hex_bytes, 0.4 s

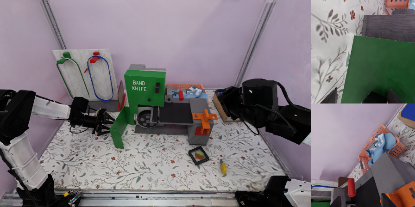R 250 351 459, -18 31 93, 56 81 -16, 50. L -224 577 511, 86 49 17, 48 -87 9, 66. Camera 647, -1 64 77, 100 1 0

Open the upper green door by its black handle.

8008008008008008007AB86C7847168158087FE4D8
